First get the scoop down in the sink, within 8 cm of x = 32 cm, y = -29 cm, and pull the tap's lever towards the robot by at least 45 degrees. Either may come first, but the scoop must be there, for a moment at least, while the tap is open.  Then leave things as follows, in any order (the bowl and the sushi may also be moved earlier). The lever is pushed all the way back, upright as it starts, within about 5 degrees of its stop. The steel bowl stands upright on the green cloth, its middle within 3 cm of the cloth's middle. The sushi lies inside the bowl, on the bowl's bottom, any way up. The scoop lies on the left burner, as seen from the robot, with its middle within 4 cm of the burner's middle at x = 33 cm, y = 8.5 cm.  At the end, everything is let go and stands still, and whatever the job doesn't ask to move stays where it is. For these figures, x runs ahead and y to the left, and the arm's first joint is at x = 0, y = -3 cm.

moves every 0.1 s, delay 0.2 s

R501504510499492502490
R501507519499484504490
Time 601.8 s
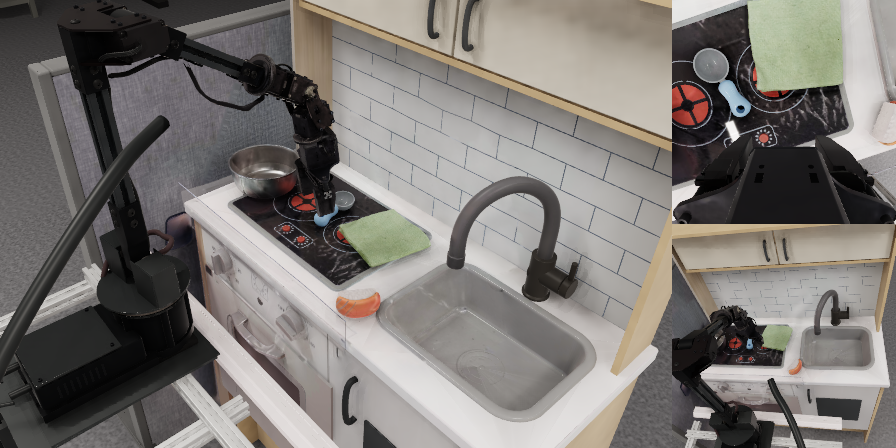C536 R493628438511599500462504592052

R502509523499481505494
R503509523499482505500
R502505513500491503500
R501505511500492503500
R502504513500489503500
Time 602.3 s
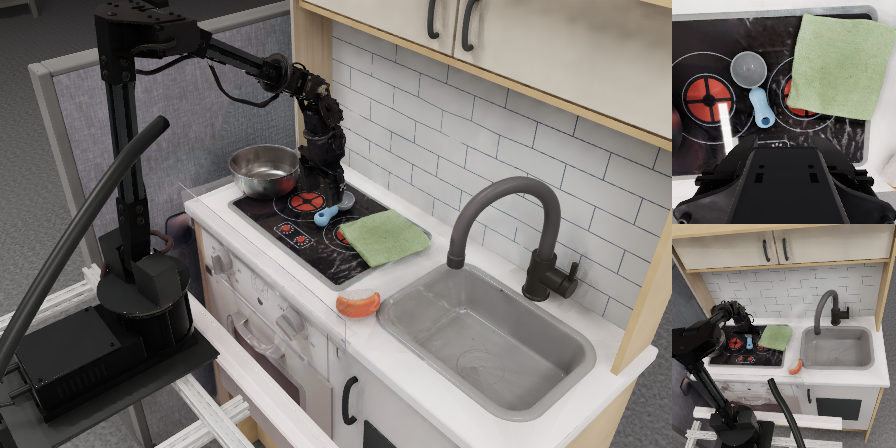C536 R494632448506600501437503578043

R502504514500489503500
R500503508500494502500
R500502506500496502500
R501501506500495502500
R501502508500494502500
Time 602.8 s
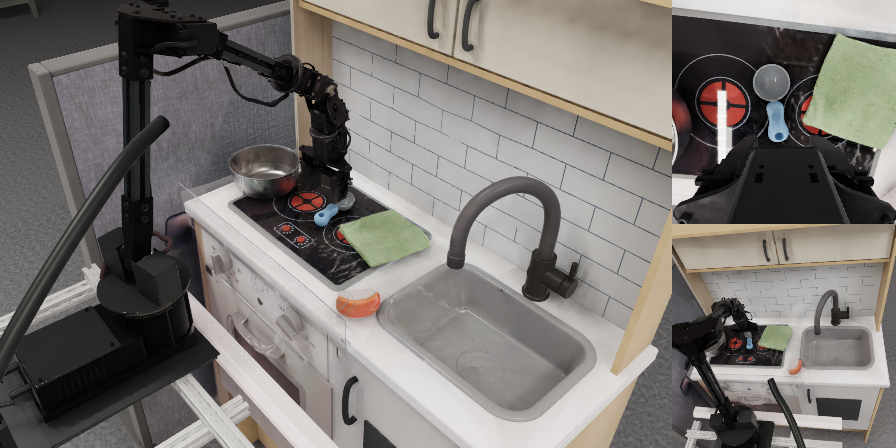C536 R495634452503600501426501567043

R500502507500495502500
R501502507500495502500
R500502507500494502500
R500501504500497501500
hold
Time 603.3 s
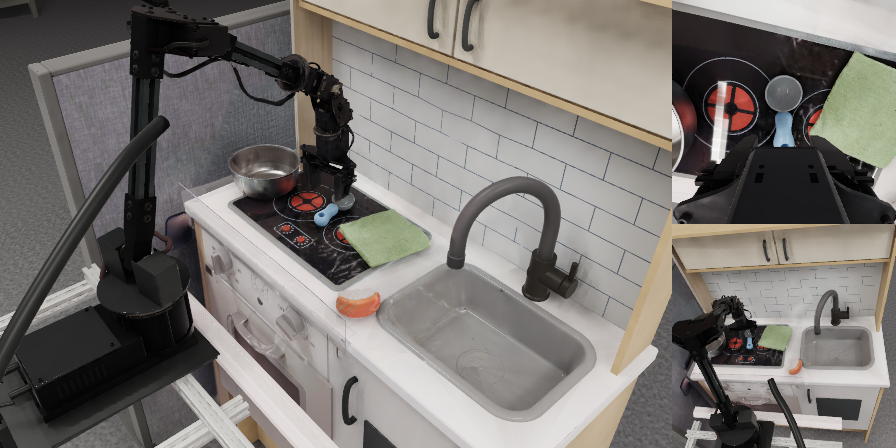C536 R496636456500600500419500559043

hold
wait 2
R499511500
R498523499
R499529498
R497529497
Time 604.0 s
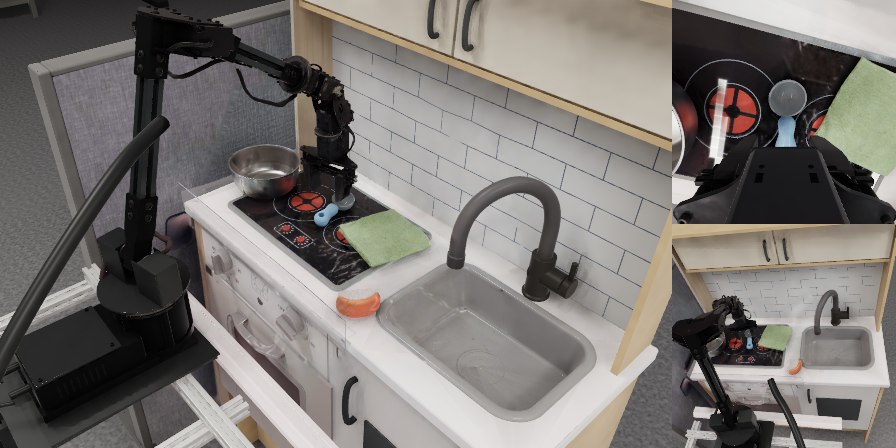C536 R496639457500600501419500558043

R498517498499501501460
R498507498499500501460
R499502499500500500472
R499501499500500500481
R498501499500500500481
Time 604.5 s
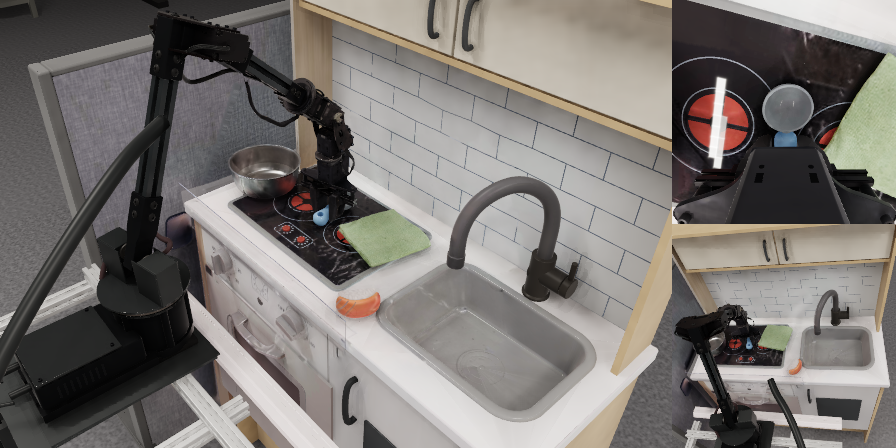C536 R496646456499600500419499558020

R499501499500500500481
R501487500500501500490
R504473501501501499490
R505470500
R506468501502501497490
R505480500
R504491501
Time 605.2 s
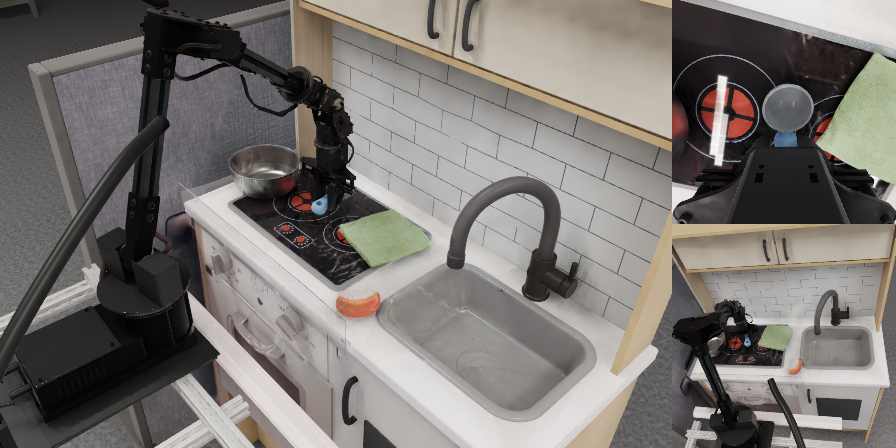C536 R495638456498600499419499558020

R503496500
R503496499
R503497500
R503497500
R503497499
R502498499
hold
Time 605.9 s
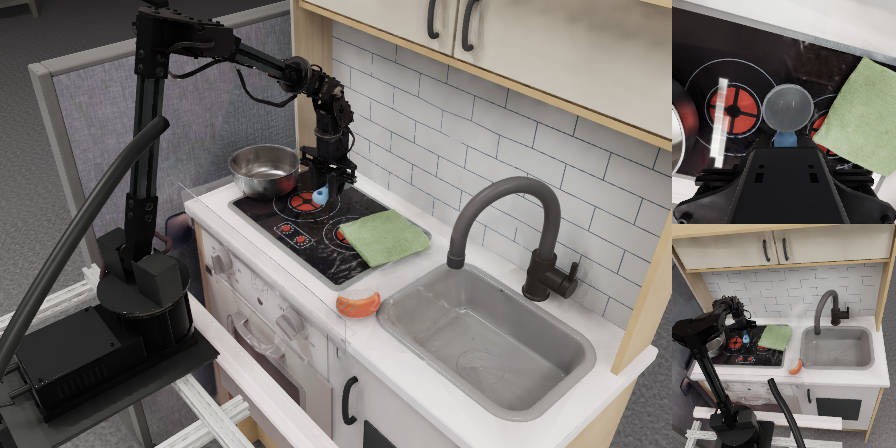C536 R496636456499600500419499558020

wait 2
R504501486500503500490
R508502471500506500490
R506502476500505500490
R507501475500506500490
R508500470500506500490
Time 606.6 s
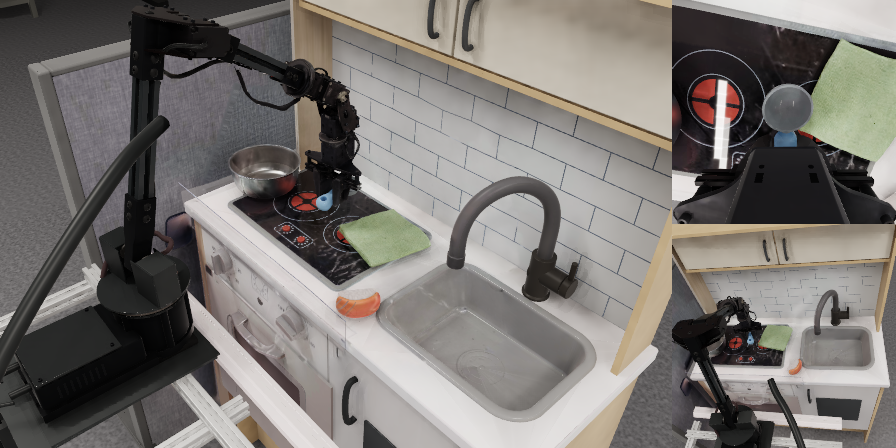C536 R498636448499600500424499565020

R511500463500508501490
R508500476500506500490
R507500478500506500490
R508501471500506500490
R510501463500508500490
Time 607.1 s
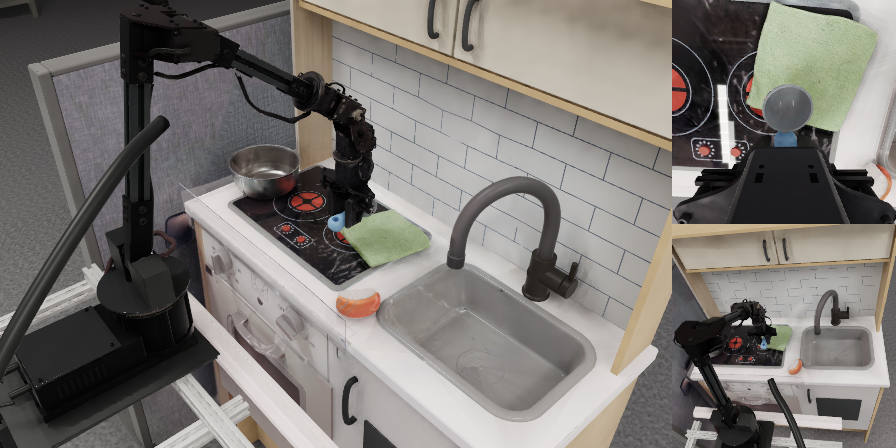C536 R502635437499600500431499572020

R506501476501506500490
R507500477501506500490
R508501471500506500490
R510501464500509500490
R506501476500506500490
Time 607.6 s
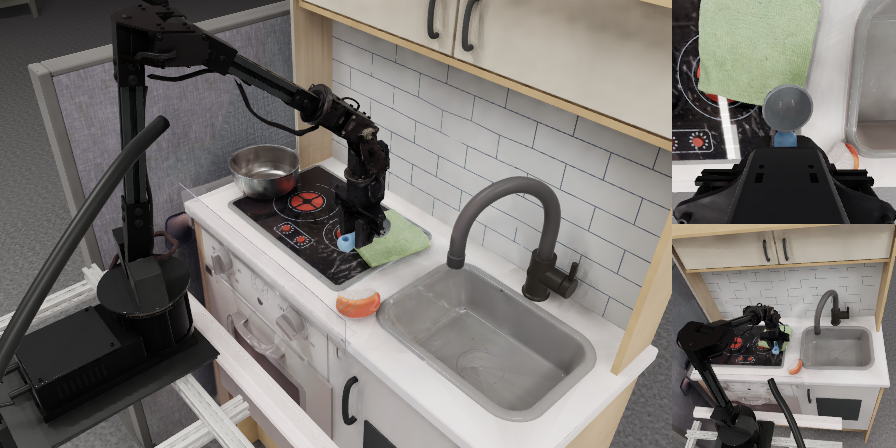C536 R507635422499600500440499580020

R508502477500505500490
R510503472500506501490
R514503465500509501490
R510502476500506501490
R513504480500505501490
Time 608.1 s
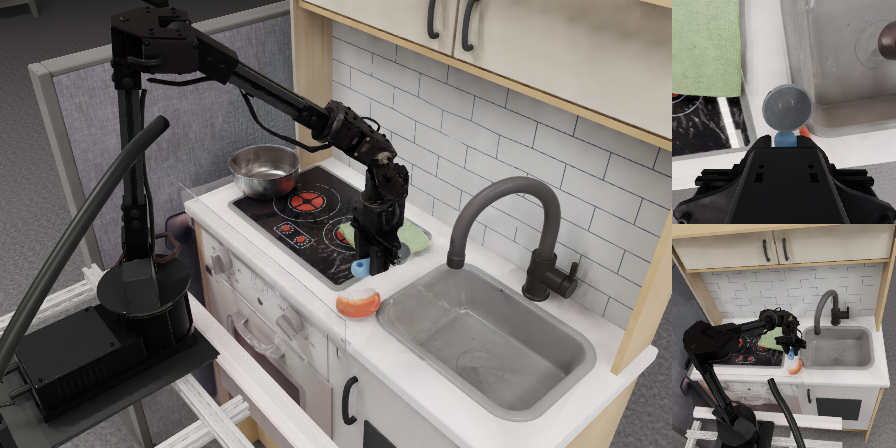C536 R512635409499600501449499586020

R518505475500507501490
R521505469500509501490
R513505479500505501490
R515506482500505501490
R521507479500507501490
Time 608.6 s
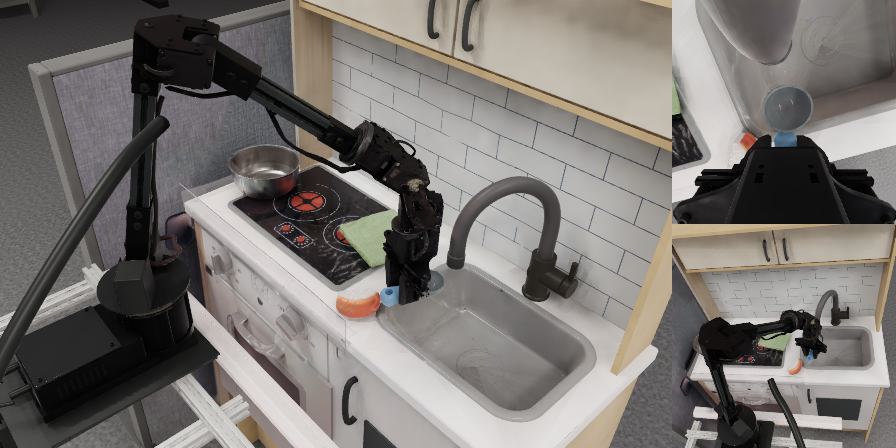C536 R520635397500600501461499592020

R526508474500508500490
R516507482500506501490
R518512490500507501490
R525519493500509501490
R527522494500510501490
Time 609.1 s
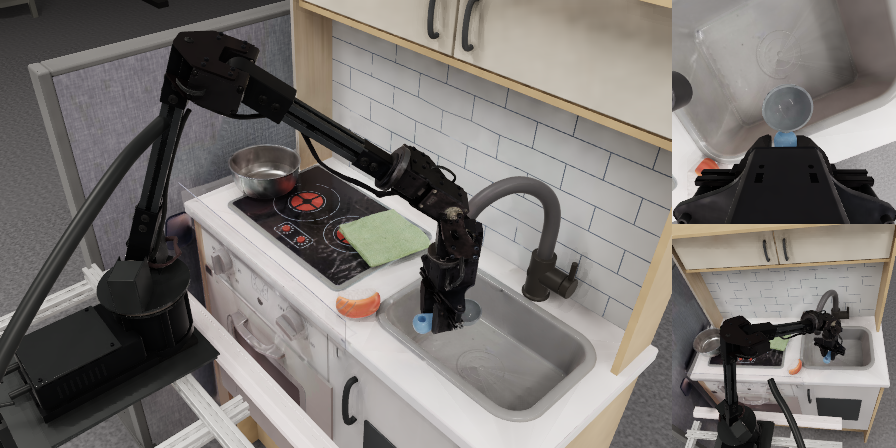C536 R531638387501600501472500596020

R521527504500509501490
R516529514500507500490
R514529519500505500490
R508518515
R504518510
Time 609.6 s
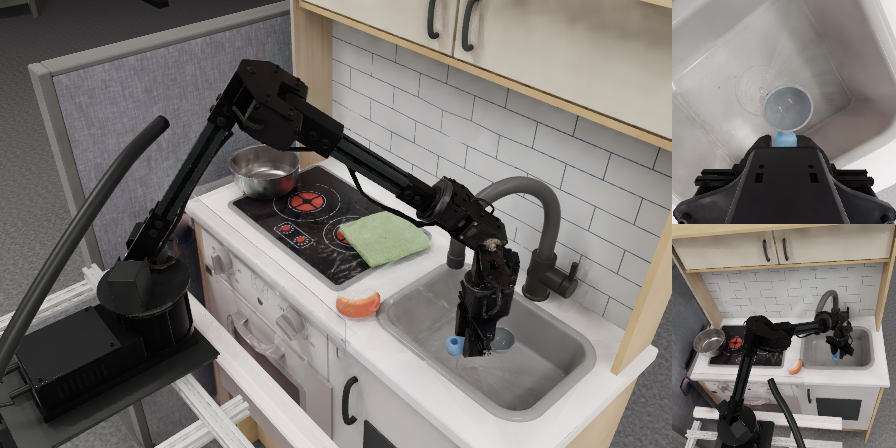C536 R541648388500600501488499599020

R504520506501501500490
R503521505
R502515504
R502512504
R501512504
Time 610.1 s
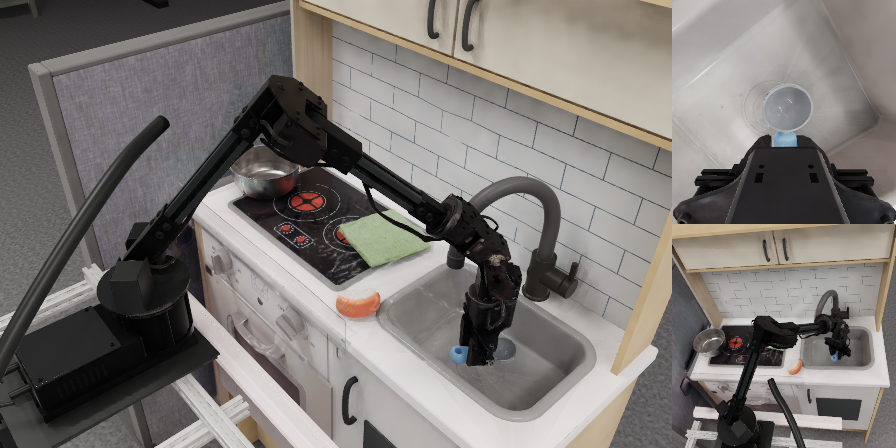C536 R543656391499600500488500599020

R500512504
R500511503
R501510503
R500511504
R501511504
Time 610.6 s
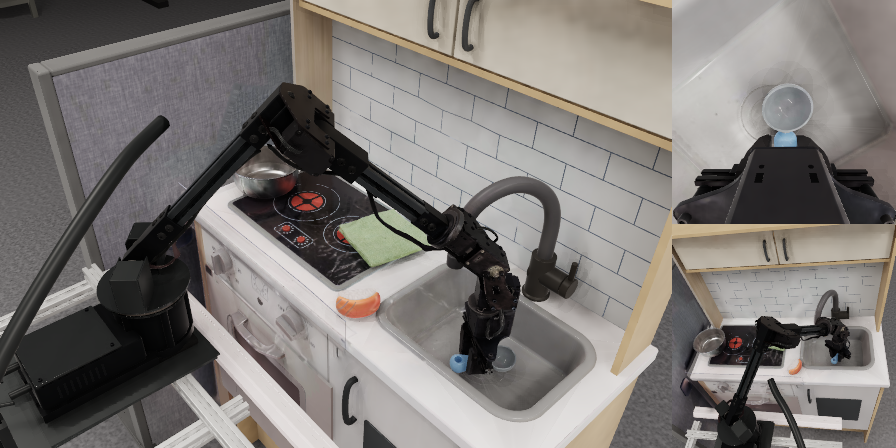C536 R543660392499600500488500599020

R500507504
R500504503501500500517
R500503503501500500517
R500503503500500500513
R500503503
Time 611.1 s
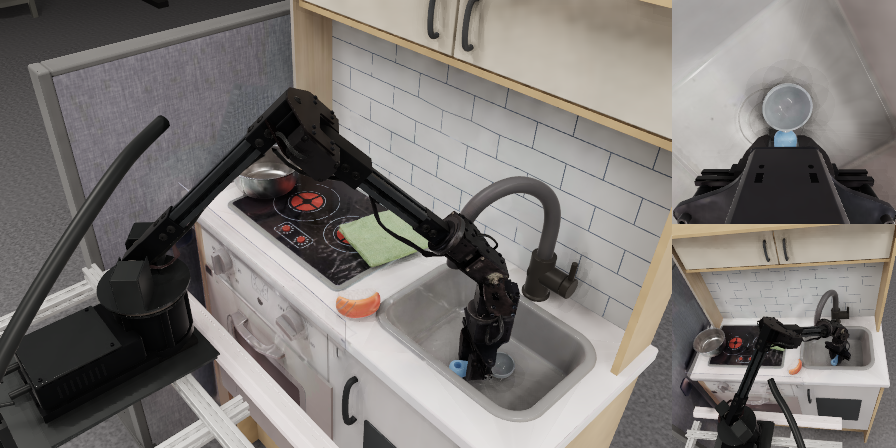C536 R544662392499600500488500599034

R500503503
R500502503
R500502502
hold
hold
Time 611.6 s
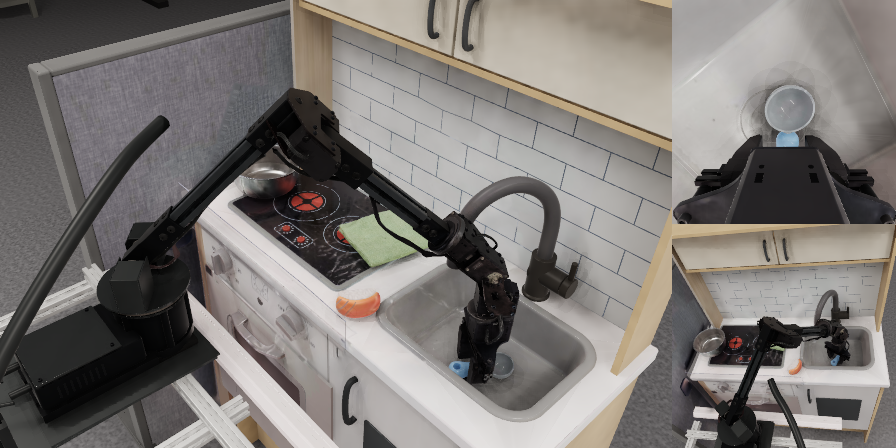C536 R544663392499600500488500599035

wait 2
R501482499500505499500
R501465497500509499500
R504465497503512498500
R509467496507514496500
R511476497510515495500
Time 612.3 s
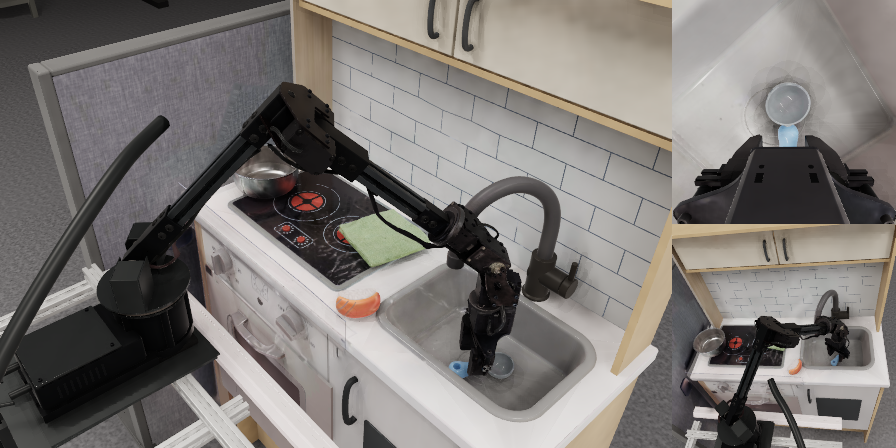C536 R545655393501600502499498600035

R513478495511515494500
R514478497512515494500
R515478497511515493500
R515480499511515493500
R515480500511515493500
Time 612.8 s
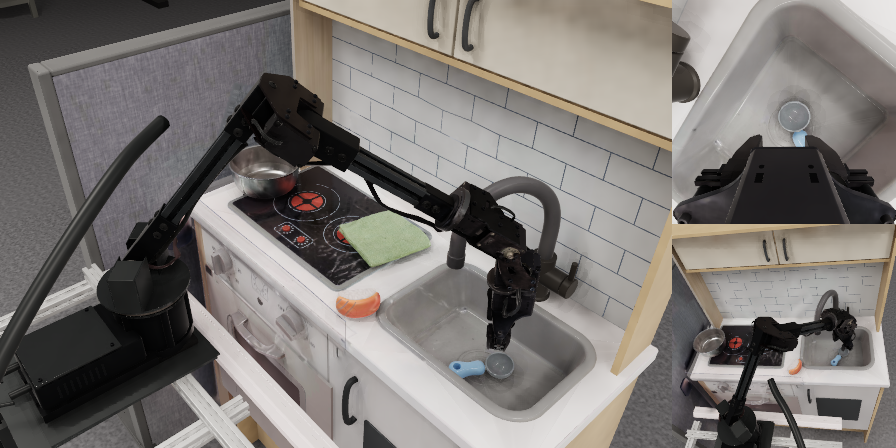C536 R551645393512597520524477594035

R516480501511514494500
R517481502511514494500
R517483506512515494500
R516486510511514494500
R510490506506507496500
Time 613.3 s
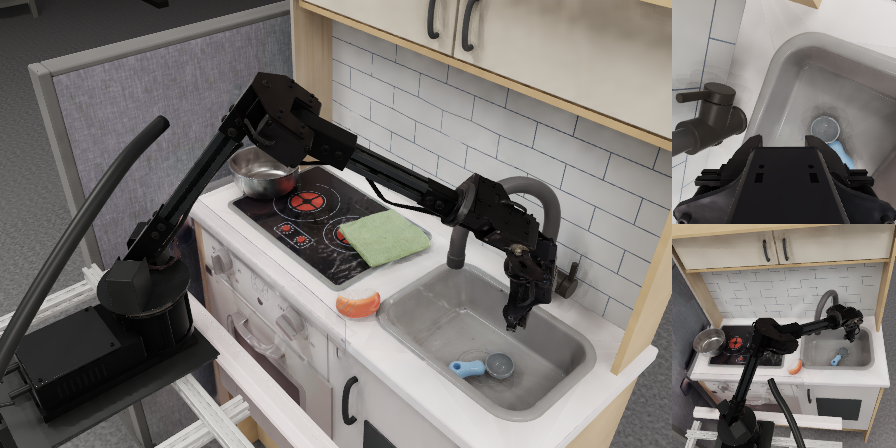C536 R558638396526590534543458580035

R509492507506506497500
R511494509507509498500
R510495509506508498500
R505497506504503498500
R504497504503503498500
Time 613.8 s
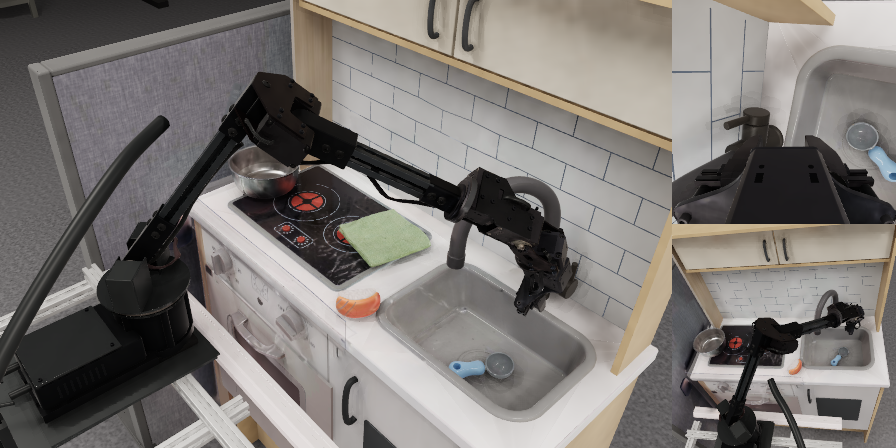C536 R565633399539583540553445564035

R506496503503505498500
R505497503504505499500
R505496504504504498500
R505496505504504498500
R505497504504504499500
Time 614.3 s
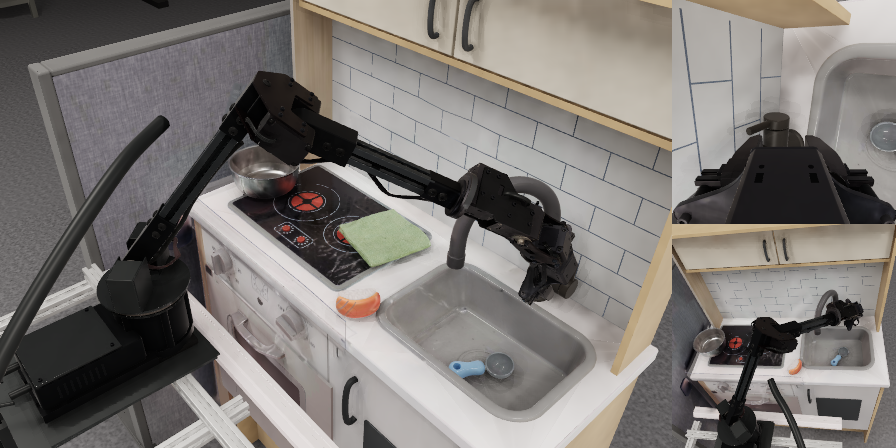C536 R568631401545579542556439556035

R503498502
hold
hold
hold
hold
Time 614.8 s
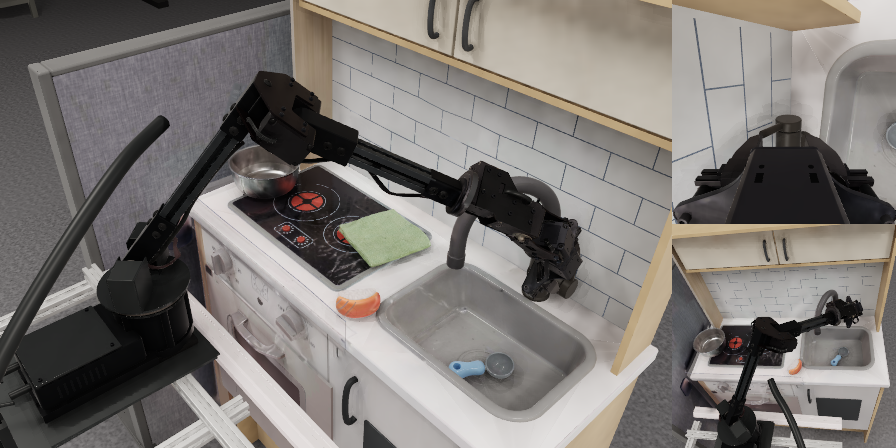C536 R570630402548576543557435551035

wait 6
R506501506
R512502513499499501500
R512507512
R509512510499499499500
R502518499500501499486
R496521491501501499486
R492511489505500493492
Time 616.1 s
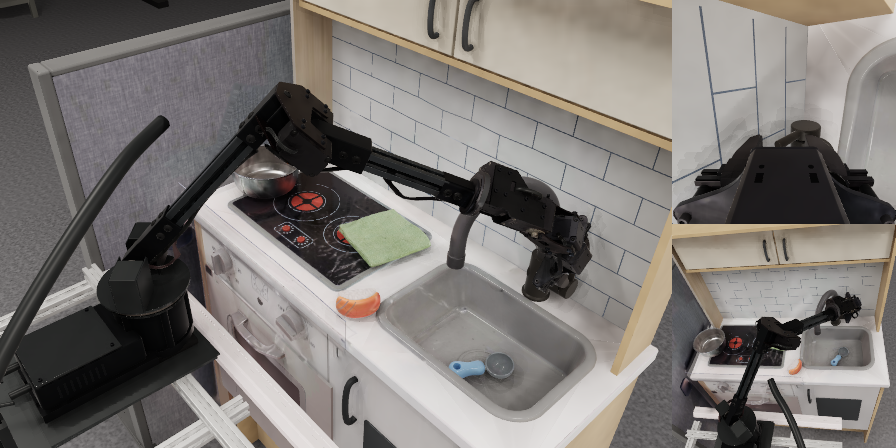C536 R575632407549576543557435550032

R489505487509501488500
R487511487508501491500
R488515489507501496500
R490516491506500497500
R491515492503500499500
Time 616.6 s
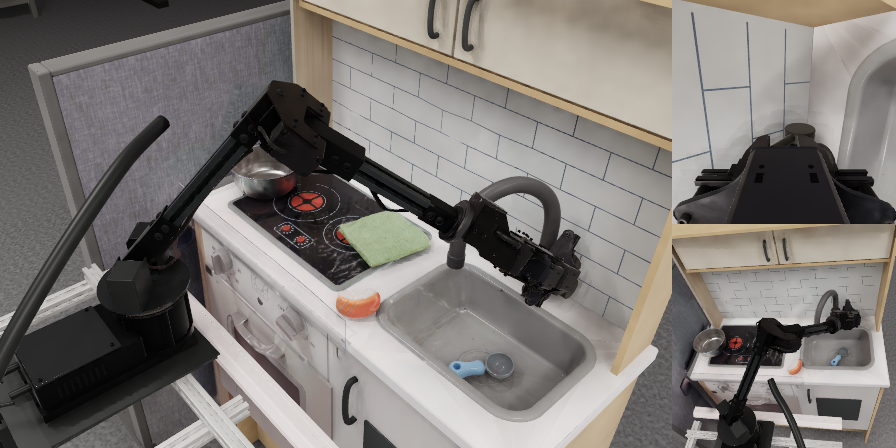C536 R573633405562559552543419540022

R493515492505500497500
R493515493508500493500
R493515493506501495500
R493514494506501496500
R494513495508500493500
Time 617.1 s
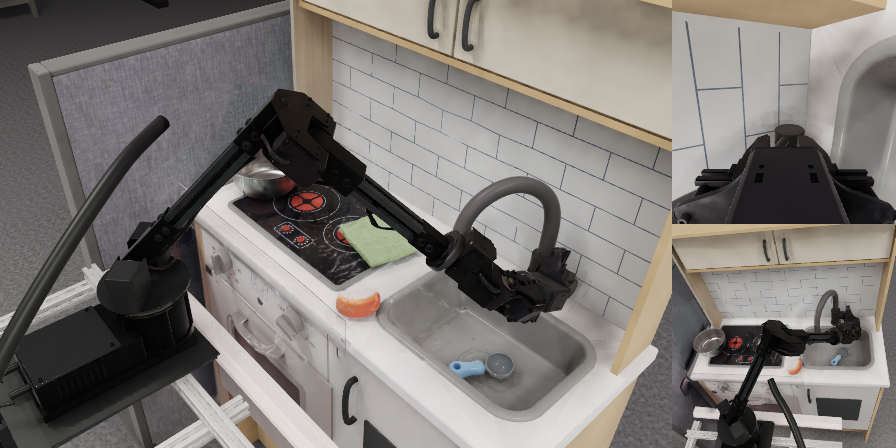C536 R571636403568545558533411531022

R494512495506500494500
R495510495
R496507497
R496506498
R496506498
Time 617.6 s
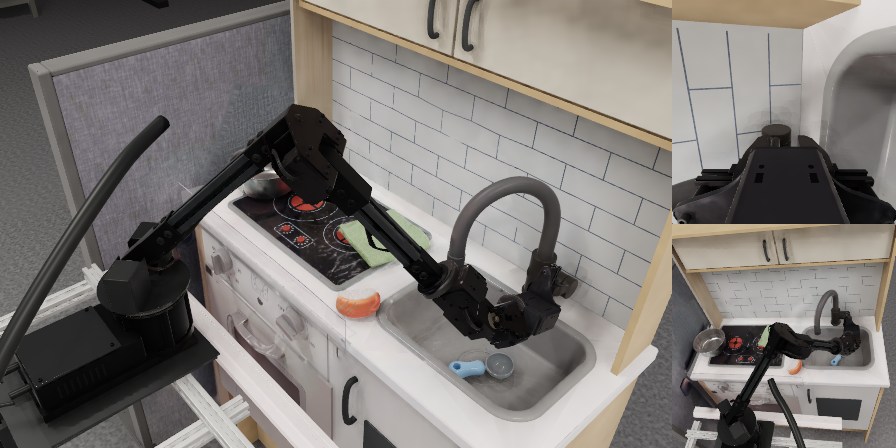C536 R570638402572533561525406522022

R497504498
R498503498
R499502499
R500502499
hold
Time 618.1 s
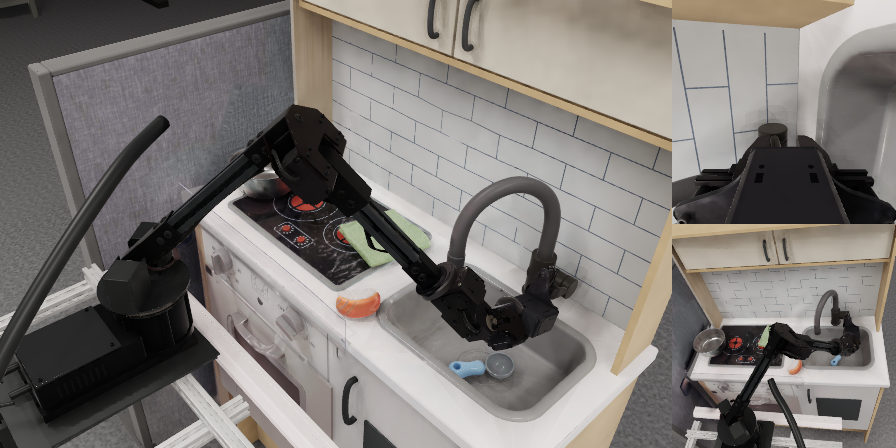C536 R569639402572533561525406522022

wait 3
R504487506495499504500
R507474510491499507500
R511469512488499508500
R513468514489499507500
R514474515491498506500
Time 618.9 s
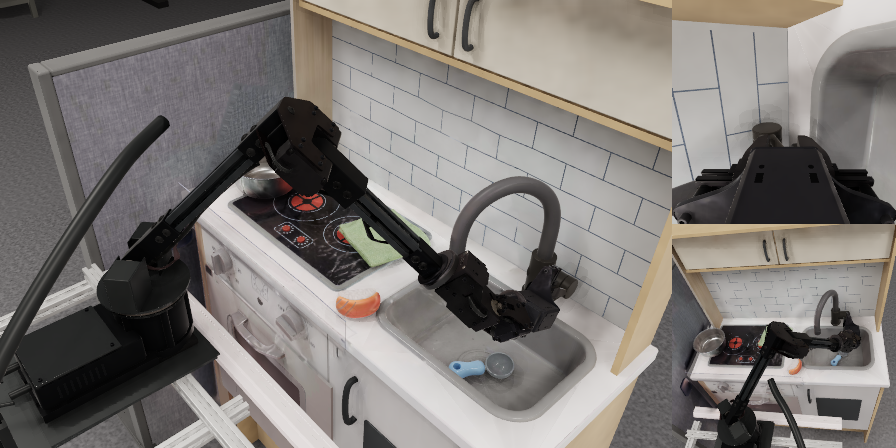C536 R569639402565550557540413531022

R514481514493498505500
R513483515494498502500
R511486515496498501500
R509487514497499501500
R509485514497499501500
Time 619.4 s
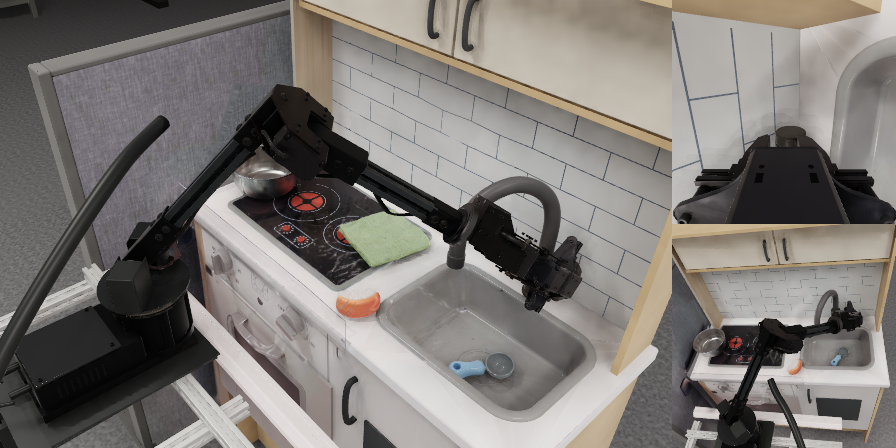C536 R573635404557566550551425542022

R509485515497497501500
R509485516498497500500
R507486515499498498500
R507484514500498495500
R507485514501499495500
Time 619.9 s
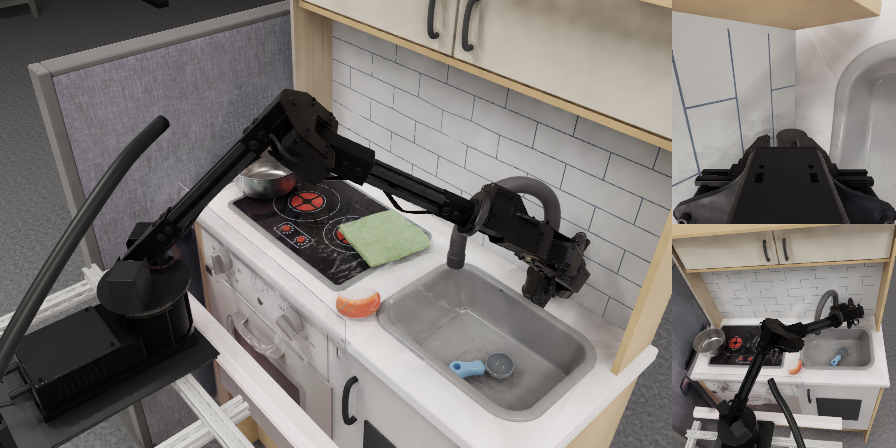C536 R574635405550573546557432546022

R507485514501499495500
R507485514500498495500
R506485514500498495500
R505488512501499496500
R504491512501499497500
R501495509
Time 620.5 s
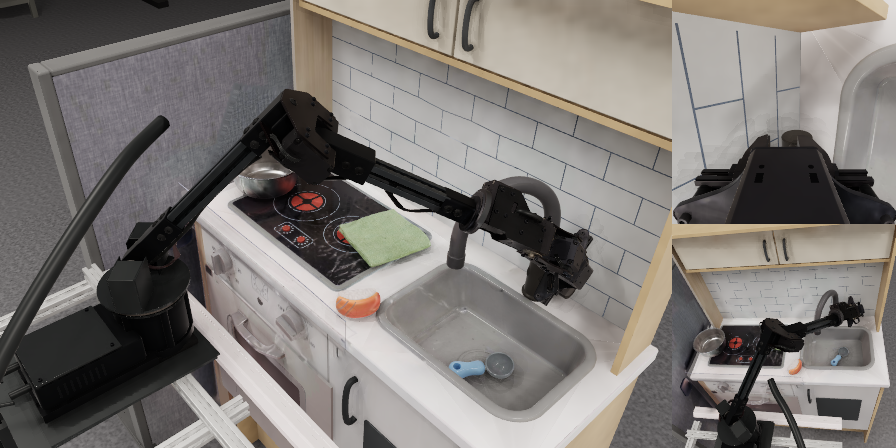C536 R575634405552572546555431546022

R500497506
R500498505
R500499505
R499499505
R500498504
R500498504
R500499503
R500499503
R500499502
R500499502
R500499503
R500499502
R500499503
R500499502
R500500502
R500499502
R492488492
R485477482501501499500
R476482476499500499514
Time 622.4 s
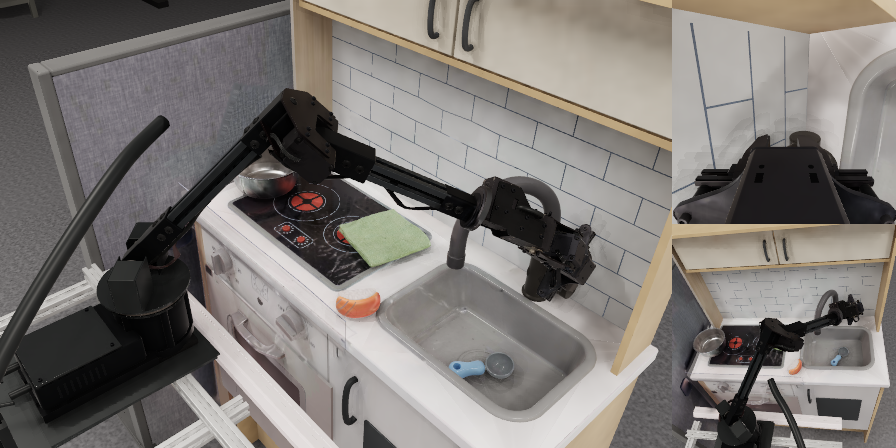C536 R576633406553571546554429545022

R470496468497499500514
R468509462498500502508
R467514459496499503500
R465518462494497504500
R466514465495496503500
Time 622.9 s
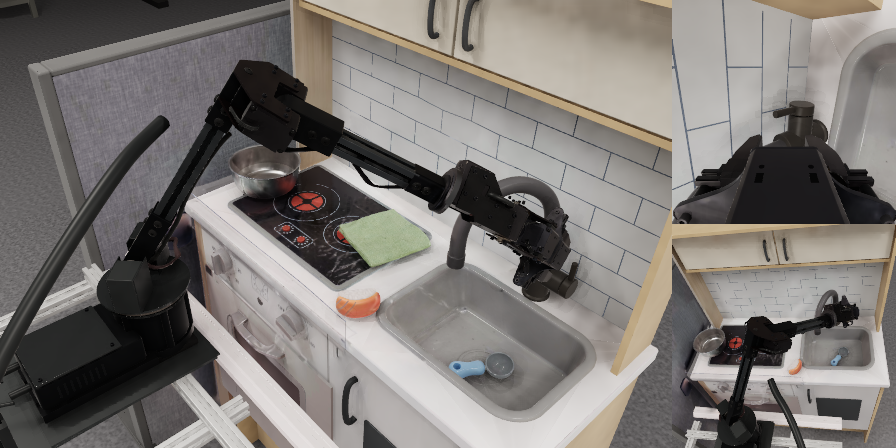C536 R563628402551570549548429551035

R475511471497499503500
R474511470496499503500
R468514470494495502500
R464516467494494503500
R472512471496498504500
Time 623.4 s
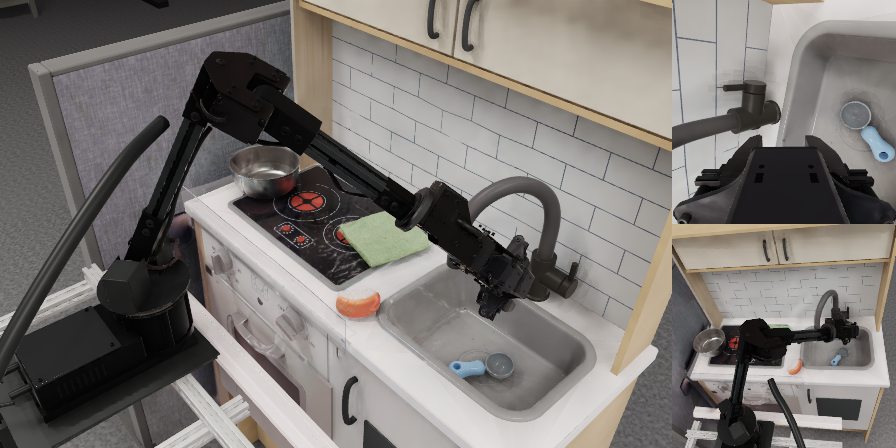C536 R551632395545574550541433562035

R470510479495497504500
R463508477493495502500
R457507476493494502500
R500500500500500500500
R500500500500500500500
